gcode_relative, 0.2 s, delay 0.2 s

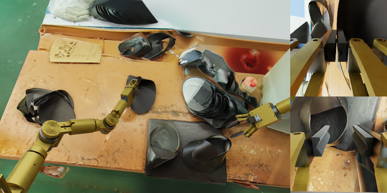R 450 -391 153, -17 53 -83, 95 32 1, 39. L 757 97 60, 88 -24 -41, -44 -7 -89, 3. Camera 58 15 1179, 47 3 -88, 10 -100 2

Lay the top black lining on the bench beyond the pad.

T1 G91 G1 X0.0 Y0.0 Z0.0 A0.0 B0.0 C0.0 S39.9
T2 G91 G1 X-0.3 Y-0.2 Z-0.5 A0.0 B0.0 C0.0 S0.0
